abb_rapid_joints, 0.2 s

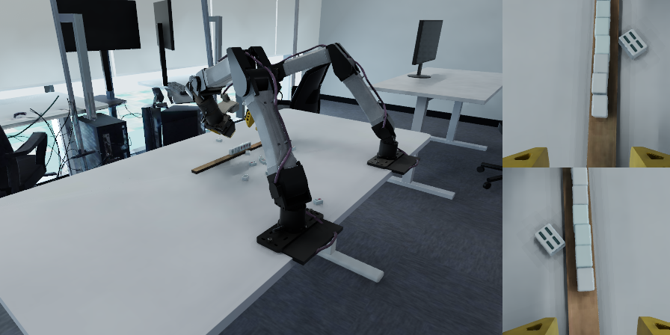R joints 16 129 109 -53 -34 -70, 454 -86 91, 8 61 -79, 100 -2 9, 38. L joints -16 124 103 -48 33 65, 447 86 104, 13 -61 -78, -99 -9 -10, 38. Camera -396 932 476, 60 -70 -39, -76 -65 0
T_ROB_R: MoveAbsJ [16.1,129.0,108.9,-53.0,-34.0,-69.7], vmax, fine, tool0;
T_ROB_R: g_MoveTo 37.6;
T_ROB_L: MoveAbsJ [-16.1,123.7,102.6,-48.2,33.1,64.6], vmax, fine, tool0;
T_ROB_L: g_MoveTo 37.7;

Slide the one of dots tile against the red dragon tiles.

T_ROB_R: MoveAbsJ [15.7,126.6,106.9,-52.1,-33.9,-69.4], vmax, fine, tool0;
T_ROB_R: g_MoveTo 38.4;
T_ROB_L: g_MoveTo 38.4;
